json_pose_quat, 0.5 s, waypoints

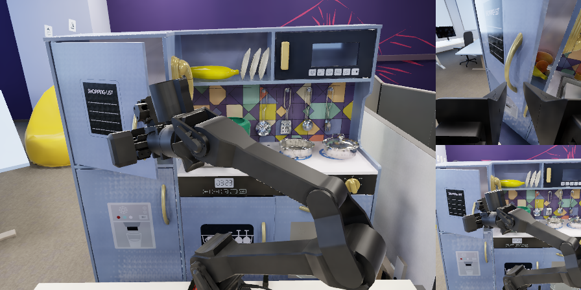R 178 157 296, 79 56 -25, 58 -81 0, 23. Camera -465 -24 528, 93 5 -36, 4 -100 -3
{"arm": {"position": [0.178, 0.157, 0.296], "rotation": [0.187, -0.754, -0.242, -0.581], "gripper": 0.023}}

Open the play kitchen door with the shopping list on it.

{"arm": {"position": [0.215, 0.111, 0.296], "rotation": [0.127, -0.775, -0.161, -0.598], "gripper": 0.024}}
